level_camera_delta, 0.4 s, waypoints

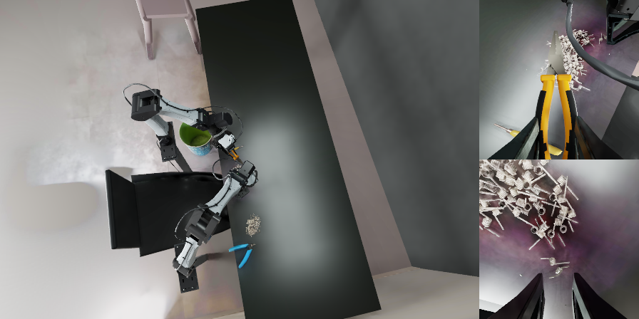R 1 1341 244, 0 100 0, 59 0 -81, 27. L -36 1280 423, 49 70 -52, -72 -1 -70, 32. Camera 1360, 1 96 29, 100 -1 0

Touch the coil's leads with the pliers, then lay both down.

R500508499499500501499 L500500500500500500468
